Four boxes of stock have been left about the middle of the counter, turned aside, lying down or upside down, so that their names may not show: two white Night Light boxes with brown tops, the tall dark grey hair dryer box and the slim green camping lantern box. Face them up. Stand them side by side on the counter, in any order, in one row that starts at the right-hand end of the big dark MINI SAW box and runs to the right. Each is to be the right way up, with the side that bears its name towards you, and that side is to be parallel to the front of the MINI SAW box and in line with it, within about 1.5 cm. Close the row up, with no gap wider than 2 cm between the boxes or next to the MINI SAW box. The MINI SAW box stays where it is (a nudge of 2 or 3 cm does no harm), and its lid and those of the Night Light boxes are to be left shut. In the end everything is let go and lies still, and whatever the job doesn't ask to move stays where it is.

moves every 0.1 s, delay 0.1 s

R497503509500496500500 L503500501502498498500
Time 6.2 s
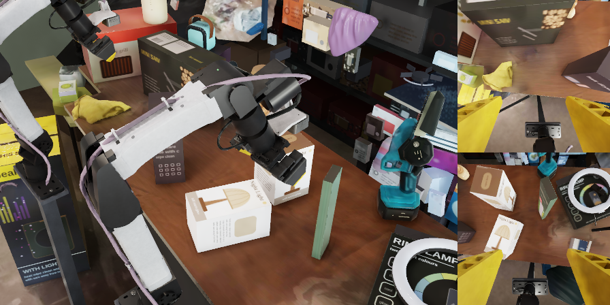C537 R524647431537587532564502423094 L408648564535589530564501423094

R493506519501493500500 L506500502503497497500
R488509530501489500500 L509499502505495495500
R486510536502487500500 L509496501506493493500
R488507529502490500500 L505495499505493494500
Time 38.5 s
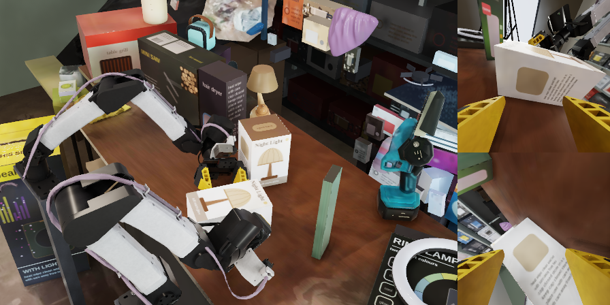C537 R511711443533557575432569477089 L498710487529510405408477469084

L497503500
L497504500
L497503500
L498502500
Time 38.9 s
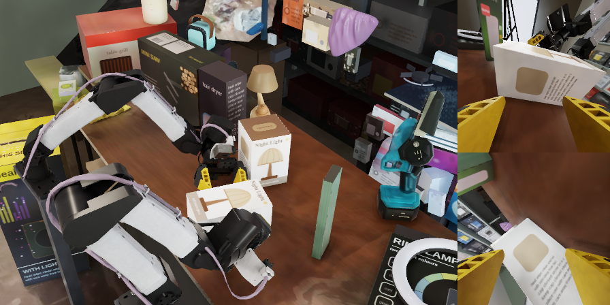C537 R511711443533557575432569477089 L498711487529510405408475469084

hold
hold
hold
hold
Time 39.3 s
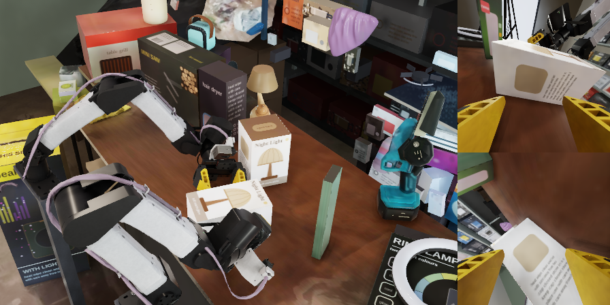C537 R511711443533557575432569477089 L497711487529510405408475469084

R498499507 L503499494
R495499514 L505498487
R495501518 L507500481
R496503517499503502500 L508503478500500503500
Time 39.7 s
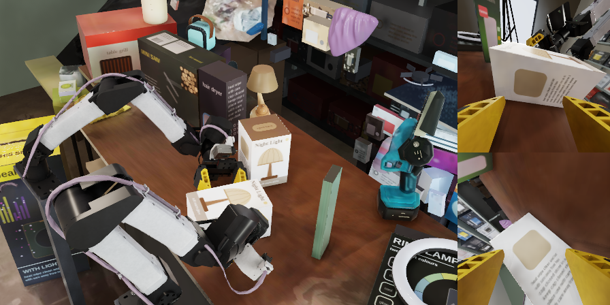C537 R509709448532555578435572476089 L498709484528509404407478471084

R497506513498504503500 L509505481500498504500
R499505511498505503500 L511504485501497503500
R501504508498504503500 L512500491501497502500
R500503508499502502500 L512499492
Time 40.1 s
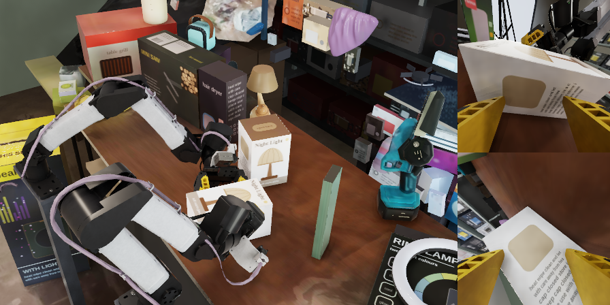C537 R509711451534557575433571477089 L498711479527510404408474471084

R497498507502498502500 L508498491501499499500
R495494505503494502500 L505497490501501498500
R490491509505491503500 L502496483501503498500
R486487514507487503500 L501495477501504497500
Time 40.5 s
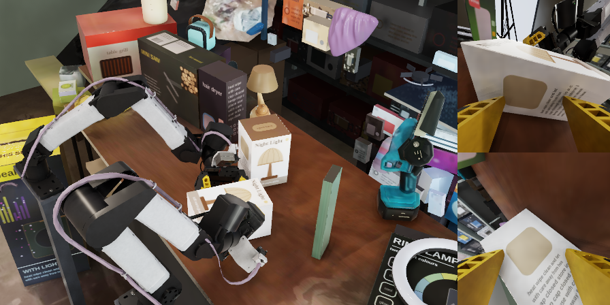C537 R508711451534557574432570478089 L499711479528510404408473471084

R483485518508485502500 L500493472501505496500
R480482520509483502500 L499492468501506496500
R481482520509484502500 L499492469501506496500
R481483520509484502500 L500492469501506496500
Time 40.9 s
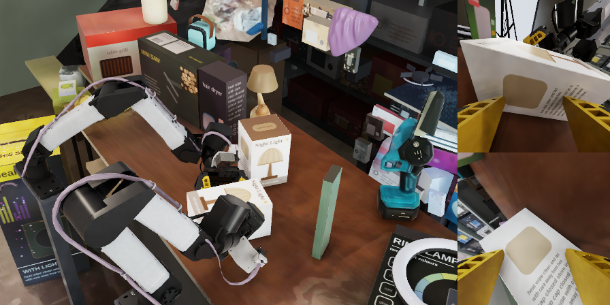C537 R508711451534557575432570478089 L499711479527510404408472471084

R481480520509484502500 L499488469501506495500
R480477520509483502500 L499484469501506494500
R479471521511482501500 L497480470501506493500
R479465523512480500500 L497475472502505492500
R477458524514477499500 L495469475503504491500
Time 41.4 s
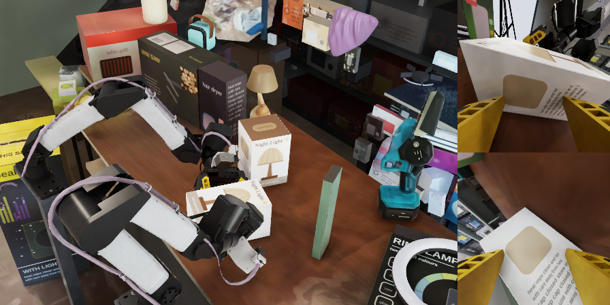C537 R507711451533558575431569477089 L498711478526510404408472472084

R476452525516475498500 L493462478505502490500
R475448527519474497500 L493456480506501488500
R476445527520474496500 L494451483506500485500
R476445527520474496500 L494451484506501484500
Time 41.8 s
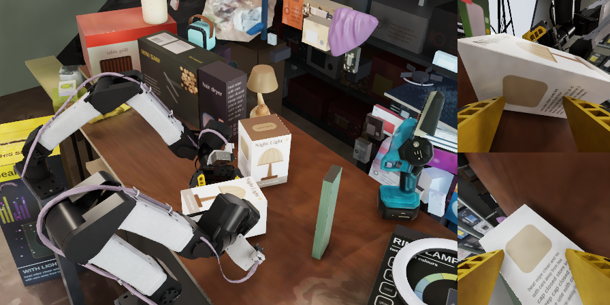C537 R505706451527554580434571475089 L495707478527513405408473470084

R474447526519473496500 L492454485506501485500
R475451524518474497500 L491456484505502486500
R476453522517476497500 L491457483505502487500
R478459520515479497500 L494463481504503489500
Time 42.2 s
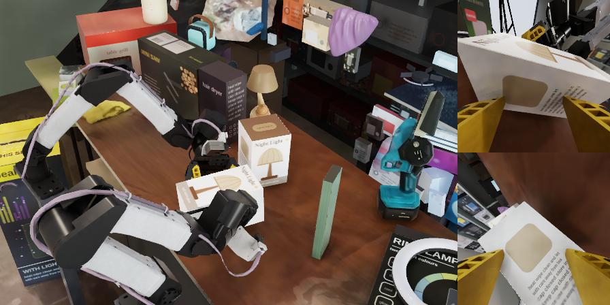C537 R503700453521547586438574475089 L492701480530516406408478467084

R480463519513481498500 L496467480503504489500
R481466518511482498500 L497471479502504490500
R481467518511482498500 L497472479502504490500
R481467518511482498500 L498472479502504491500
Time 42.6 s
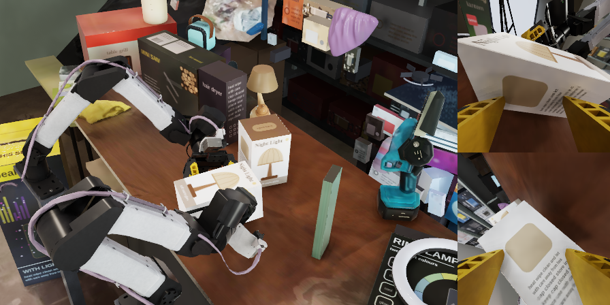C537 R502699454520546586439575474089 L492700480530517406408479466084

R482467518511483498500 L498471479502504490500
R482467517511483499500 L499471479502504490500
R482467517511483499500 L499471479501504491500
R477463519513479498500 L496468480503504489500
R473459520515476497500 L494465480504504488500
R469454520518472496500 L491461481506503485500
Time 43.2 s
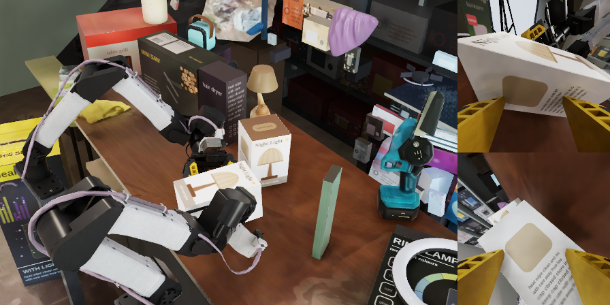C537 R502699454519545587440575474089 L491700480531517406408479466084

R468450520519470495500 L490457481507503483500
R465449520521467493500 L487454481508503481500
R462448520522465492500 L486452481509503479500
R460451518522464490500 L484452480510504476500
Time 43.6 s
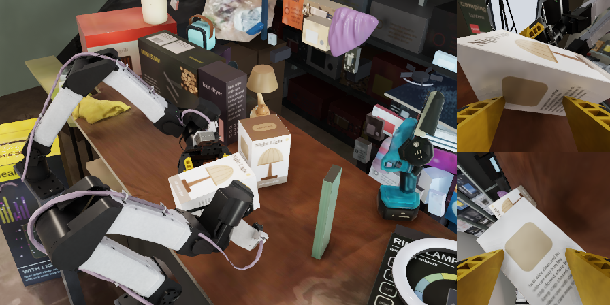C537 R500693456511536593447581475089 L488694482535521409408489462084

R459456516521463488500 L483454478511505475500
R461462513520464485500 L483456477512505472500
R463469511519465483500 L484459477513506470500
R464475510518467482500 L484462476513507470500
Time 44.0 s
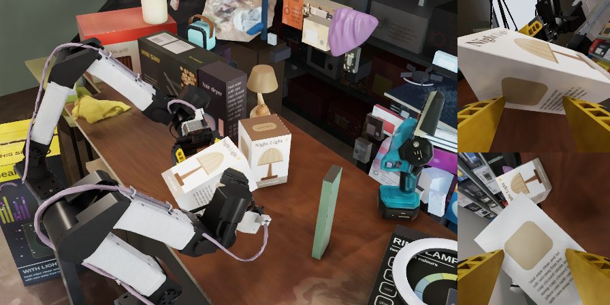C537 R497686460499521598466592480089 L485687485543525413410510458084

R465481509516469482500 L483465475512508470500
R463487509513471483500 L480470475512509471500
R462491510512472482500 L478472476511510472500
R463492513511474481500 L476472478511510471500
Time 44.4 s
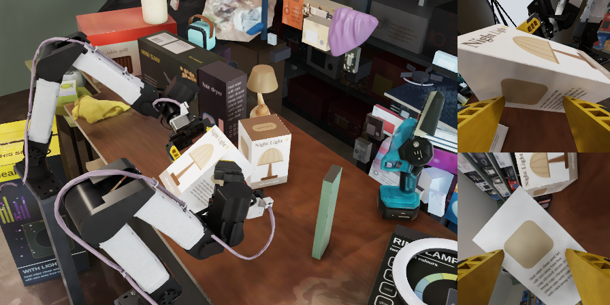C537 R495681463487509599489599489089 L482683488551527419416535459084

R465492514511475480500 L475472478511511471500
R467492515511477479500 L474472478511511472500
R470490517511478478500 L473471479511512471500
R471491519510480476500 L472471480511512471500
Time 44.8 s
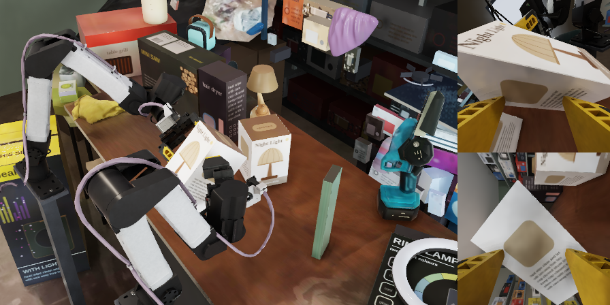C537 R490681467476504597510599498089 L477683492558527424425555463084

R473489520510481475500 L472470480510513470500
R476488521511483474500 L472468480510514470500
R478490522510484474500 L471470480510515471500
R480492522509486475500 L471473479509516472500
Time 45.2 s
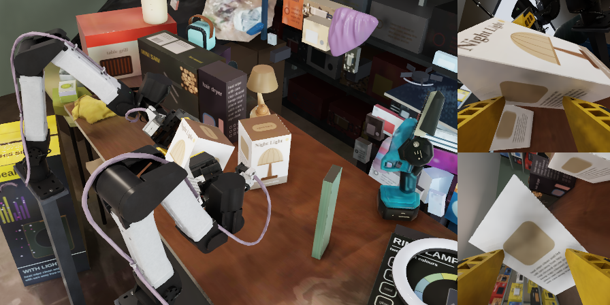C537 R484680471465505593530595507089 L472682496565524428439573469084

R483493522510489475500 L471474477509517472500
R486494522510491475500 L471477476508518473500
R487495523509492476500 L471480476508519475500
R489498523507493477500 L472486476507521477500
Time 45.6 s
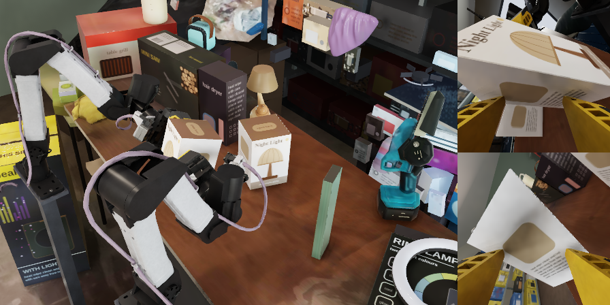C537 R479681475457508590548587515089 L468683500570519431454586477084

R491499524507494477500 L473491475507522478500
R494503524507496477500 L475497474507524479500
R496509523506498479500 L477504474506525481500
R497514522505499481500 L478512473504525484500
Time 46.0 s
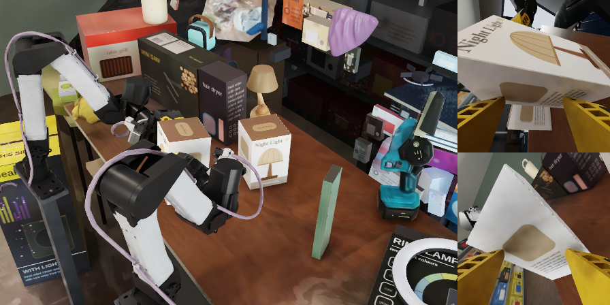C537 R475685478453513588561576521089 L465686504570515431467594487084

R498514521504500484500 L478514472503524487500
R499509519504500488500 L479509470502523490500
R501506517504500491500 L481506468501521493500
R502506514503501494500 L482506466500520495500
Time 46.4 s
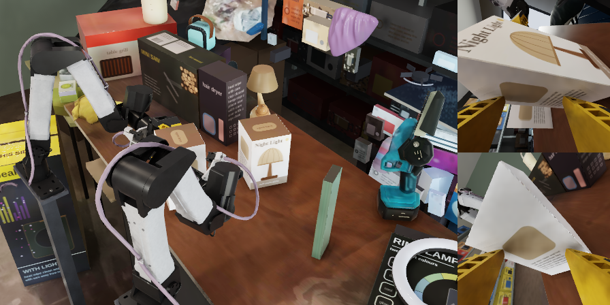C537 R474691480453517587568570523089 L464692506570512429475596491084

R501507513502501496500 L482508465499520497500
R500505512502501497500 L481506464498520498500
R501504511502501497500 L481504464498520498500
R501503511501501497500 L482503464498520498500
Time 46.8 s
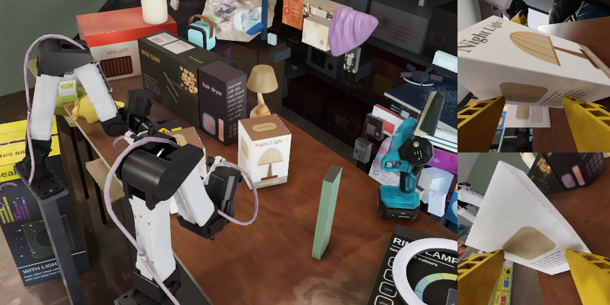C537 R474695480453517587568570523089 L464695506569512429475596492084

R501503511501501497500 L482504464498519499500
R501504511501501497500 L482504465498519499500
R502505511 L482505465498519499500
R502504511 L482504465498519500500
